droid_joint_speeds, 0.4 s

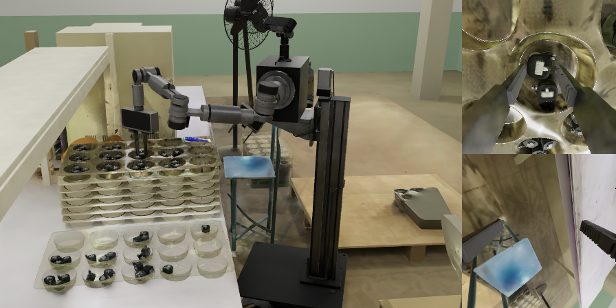R joints 95 -40 -98 -129 36 87 -55, 394 -408 58, 55 -1 -84, 84 -2 55, 92. L joints -9 59 -2 -71 -95 99 68, 583 393 226, 0 1 -100, -95 31 0, 35. Torso joints 652. Base. Head 59 43. Camera -277 2157 921, 25 -91 -34, -96 -27 0

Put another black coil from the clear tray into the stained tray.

[0.00, 0.00, 0.00, 0.00, 0.00, 0.00, 0.00, 0.00, -0.26, -0.21, -0.15, -0.26, -0.15, 0.32, -0.09, 0.63, 0.000, 0.000, 0.000, 0.006, 0.00, 0.00]
